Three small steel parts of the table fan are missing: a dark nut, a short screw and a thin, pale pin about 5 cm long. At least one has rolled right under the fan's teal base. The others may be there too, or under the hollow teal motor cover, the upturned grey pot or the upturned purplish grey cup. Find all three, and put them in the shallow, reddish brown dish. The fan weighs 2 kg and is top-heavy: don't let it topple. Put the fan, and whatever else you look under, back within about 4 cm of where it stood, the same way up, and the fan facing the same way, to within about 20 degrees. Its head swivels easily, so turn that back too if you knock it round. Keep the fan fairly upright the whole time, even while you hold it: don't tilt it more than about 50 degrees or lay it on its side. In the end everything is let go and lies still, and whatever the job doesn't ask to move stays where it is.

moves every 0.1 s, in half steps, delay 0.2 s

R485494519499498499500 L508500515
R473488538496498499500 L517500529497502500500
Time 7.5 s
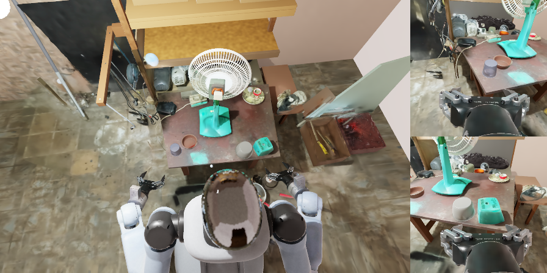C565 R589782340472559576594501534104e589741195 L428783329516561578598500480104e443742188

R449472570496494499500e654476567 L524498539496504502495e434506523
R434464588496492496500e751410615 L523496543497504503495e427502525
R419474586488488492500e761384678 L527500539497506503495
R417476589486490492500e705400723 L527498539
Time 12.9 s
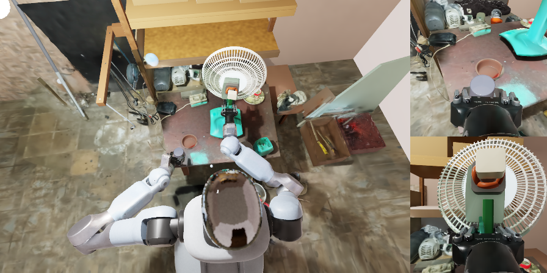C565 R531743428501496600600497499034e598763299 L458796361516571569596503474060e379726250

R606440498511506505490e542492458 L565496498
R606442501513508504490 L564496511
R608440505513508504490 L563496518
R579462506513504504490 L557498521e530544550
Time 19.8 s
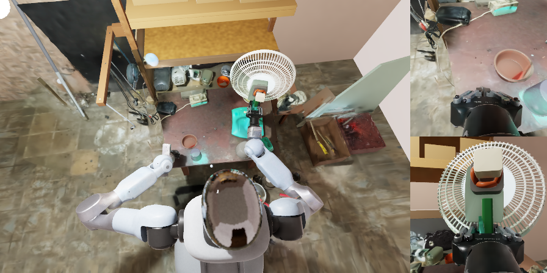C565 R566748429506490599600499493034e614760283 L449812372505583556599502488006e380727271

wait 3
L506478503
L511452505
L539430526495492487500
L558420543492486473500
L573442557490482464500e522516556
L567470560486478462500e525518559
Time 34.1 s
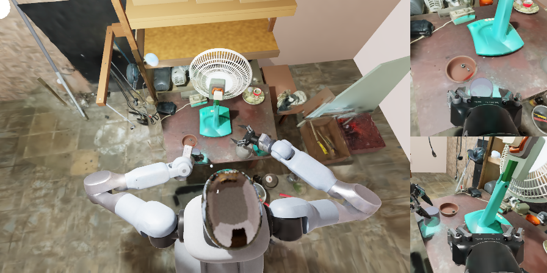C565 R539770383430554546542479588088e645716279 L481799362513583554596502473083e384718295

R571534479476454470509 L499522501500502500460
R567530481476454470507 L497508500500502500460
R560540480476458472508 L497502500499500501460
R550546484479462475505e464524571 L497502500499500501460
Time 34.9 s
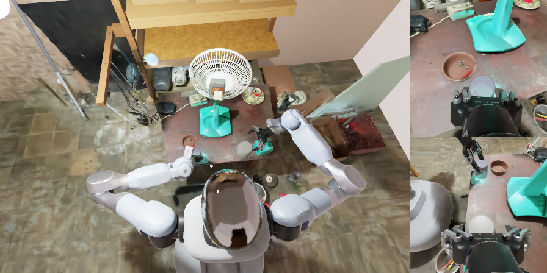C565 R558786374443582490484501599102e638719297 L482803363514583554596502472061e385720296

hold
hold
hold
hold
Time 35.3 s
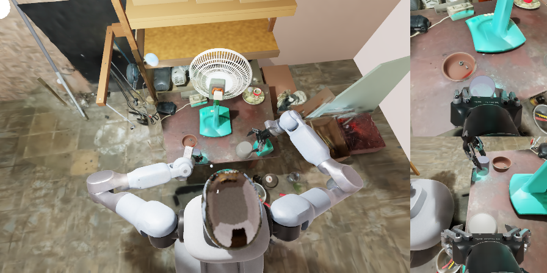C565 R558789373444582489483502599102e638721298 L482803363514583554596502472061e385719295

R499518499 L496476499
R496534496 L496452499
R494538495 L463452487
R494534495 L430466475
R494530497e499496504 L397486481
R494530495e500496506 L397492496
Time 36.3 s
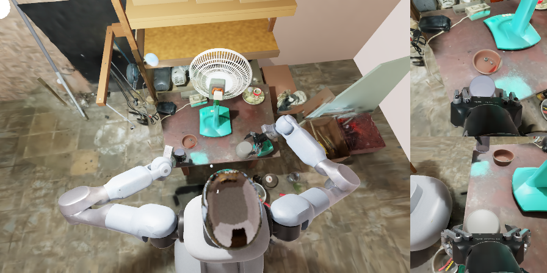C565 R555800373444582490483501599102e636722299 L456797363515584552596501471061e374704275

R501500499500500500460 L485536522
R501500499500500500460 L497530509
R500500500500500500460e504486504 L506516500500500500523
R500500500500500500460e504486504 L506504500500500500523
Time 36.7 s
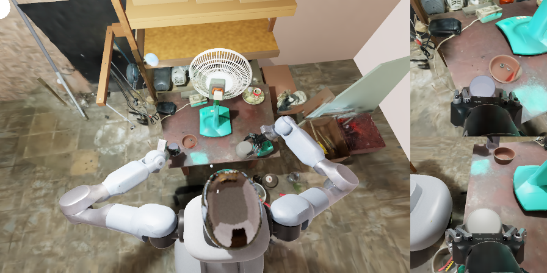C565 R555802373444582489483502599091e636723299 L448801372513583554596502473061e374706275

R503502497 L507498504501502499520
L509496503501502499507
L506496503
L504498501
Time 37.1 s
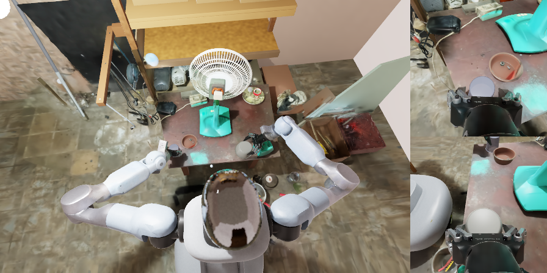C565 R555802373444582489483501599091e636722299 L448803372513584553596502473083e374706276

L504498501
L504498501
hold
hold
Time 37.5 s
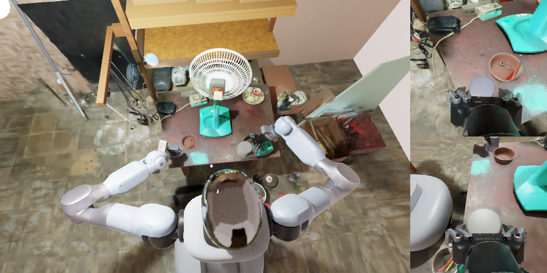C565 R555802373444582489483501599091e636721299 L448803372513583553596502472083e374706276

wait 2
R500484500 L498476493
R499466501 L497452489
R496452504 L515434484503506500495
R493446510 L540428480504512498495
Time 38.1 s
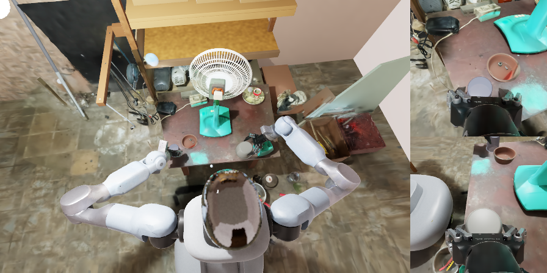C565 R555801372444582489483502599091e637721299 L449800371514584553596502472083e374706275

R492450520 L583454473507522496485
R490454529 L611478475511528494488
R486466544 L626496468508532491481
R485476554 L626498465507534493487
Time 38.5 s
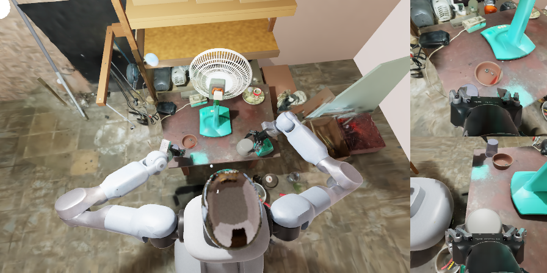C565 R555792374445583489483502599091e637719301 L460789367521581555592502462073e373703274

R488486560e475492548 L621498468507532493481
R489492561e473488549 L623498468507532493487
R489494561 L622498469507532493481
R488494560 L623498468507534493487
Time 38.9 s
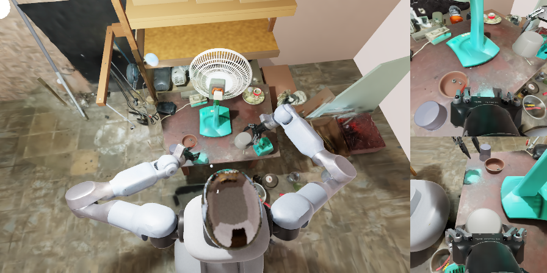C565 R552789384444582489483502599091e632718309 L485788361538575554581501441051e377709282

R489496561 L619500469508532494481e536546553
R489496561 L614500472508530494487e541546555
R491494557e466484545 L588500479505524494487
R490494554e466478542 L563502485503516497493
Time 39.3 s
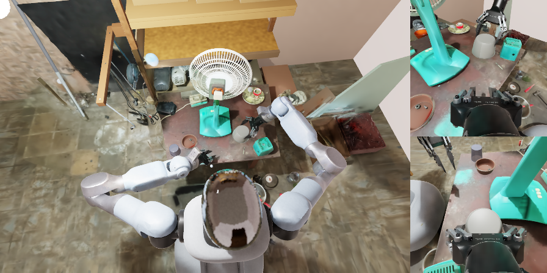C565 R550789395444582489483502598091e625718318 L510787355554569547564502423030e383717293

R495494534 L528504496503508500500
R496496513 L508504500
R499496504 L494506503
R497494503 L496502502
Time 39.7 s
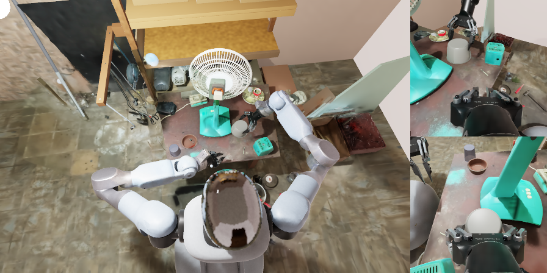C565 R549789403444582489483502599091e620716324 L521786352561567543556502417020e388722300

R496494502 L496502502
R494494500 L496502502
R496496502 L497502500
R497496500
hold
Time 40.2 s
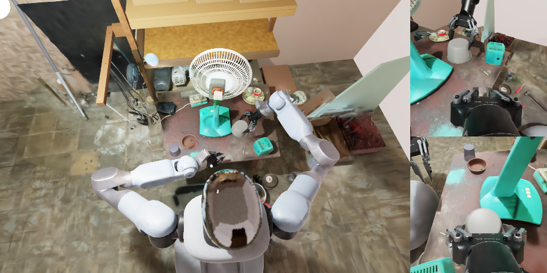C565 R549789403444582489483502599091e620716324 L521787353561567543556503417020e389722300

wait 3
L520506511496490502500
L540512518490482505500
L582514527486474503500
L599520541482464505500e633562600
L612522542479462505500e659552602
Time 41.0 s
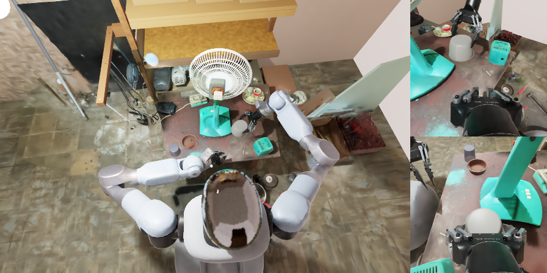C565 R548788403444582489483502599091e620716324 L528789357552572546567500426020e400729309

L608522549480462509500
L592540542483466506500
L575558534487472505500
L536568517492484503500e563510515
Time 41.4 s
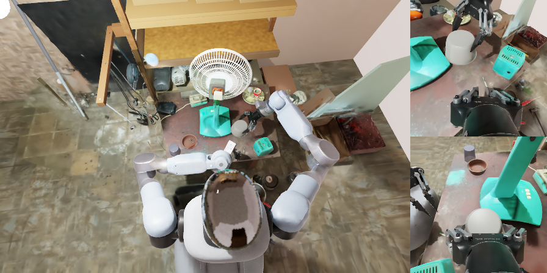C565 R548788403444582489483502599091e620716324 L547794364537580547583494444020e425738323

L516560504497494500500e523498508
L497536503
L500512500
L507498498
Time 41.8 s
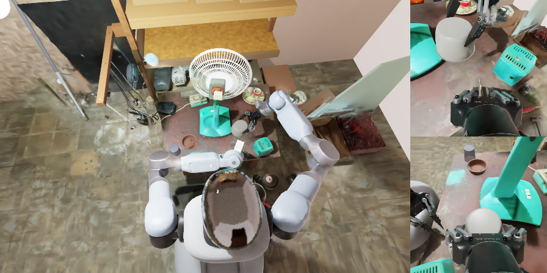C565 R548788403444582489483502599091e620716324 L554806367530583547588494453020e438742326

L506498500
L506498500
L504498498
L504498498
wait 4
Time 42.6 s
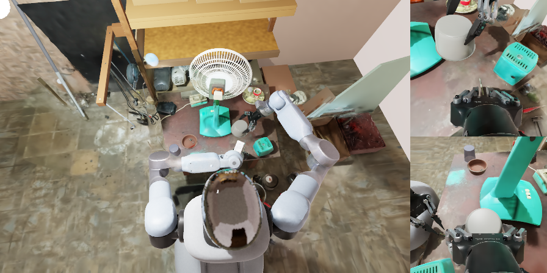C565 R548788403444582489483502599091e620716324 L554806367531583547588494453020e439742326

L504512507
L509526511
L505530513
L503528508
L500520506499500501494
L497520500499500501494e503494506
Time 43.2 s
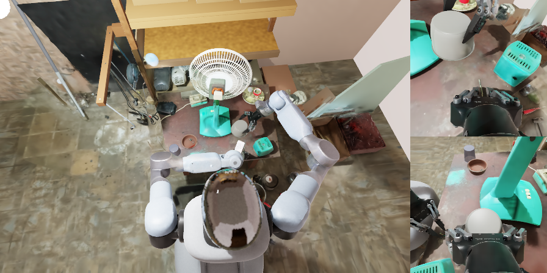C565 R548788403444582489483502599091e620716324 L556809369531583547588493453020e440743326

L497512500499500501490e500492506
L497506500499500501491
L497504497500500500493
L499504499500500500495
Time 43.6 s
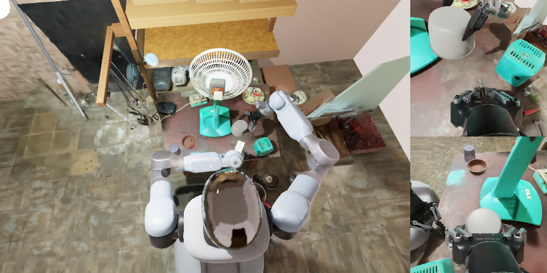C565 R548788403444582489483502599091e620716324 L557812370531583546588493453010e441742327

L497504497499500501495
L496504499500500503495
L497502500501500501495
L497502500500500500504
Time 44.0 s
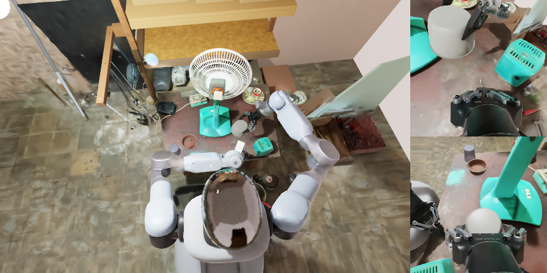C565 R548788403444582489483502599091e620716324 L557812369531583546588493453005e441742327

hold
hold
L489478500
L479456502
R506500473 L455428513501498501500
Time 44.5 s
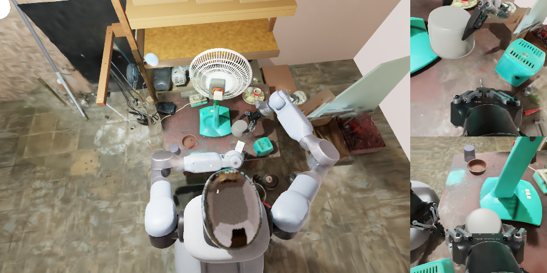C565 R548788403444582489483502599091e620716324 L556812369531583546588493453005e440742327

R511500444 L435414516502494504500
R517502409e567480434 L405436523500488508500
R513502386e574474418 L392464522498484511500
R517514382 L378484522496482516500e438458496
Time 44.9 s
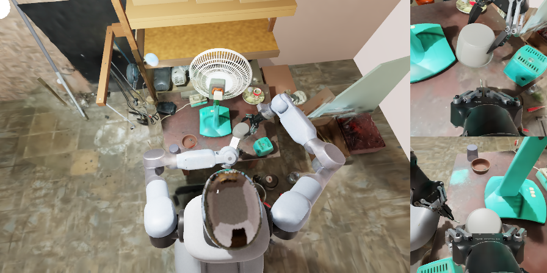C565 R551788396444582490484501599091e626715318 L544801370526585546590496457005e432737328

R509522388 L380486522498482514500e442452498
R503546429 L376488527499480516500
R499566469 L375492522496480516500
R498564490 L378492522496482516500
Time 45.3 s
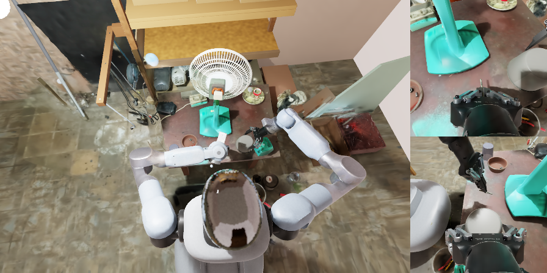C565 R554791376444582490484501599091e638712304 L519799374510589545595505469005e420729326

R501550496 L378490525498482517500e452448490
R500526500500500500514 L379492524496480516500e453444492
R500510500500500500513 L372490525498480517500
R499504499500500500512 L374496527498480517500
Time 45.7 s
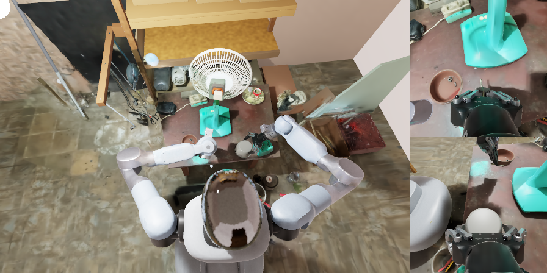C565 R554801373444582489483501599091e638714302 L494799378493591541597515482005e409722323

R499504499500500500505 L378502522496482516500
L421530520499488510500e483474495
L460558517500494506500e502486507
L486556509
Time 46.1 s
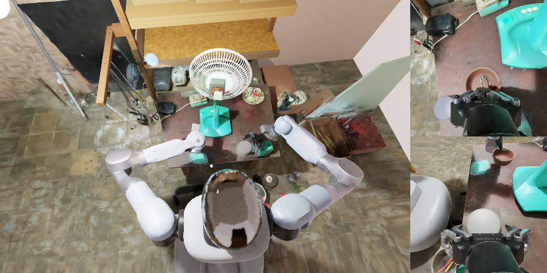C565 R554801373444582489484501599103e637714302 L470800382478590537596526494005e402716320

L496542504
L504520504501500499514
L504506501501500499510e505476513
L503496503501500499507e503472514
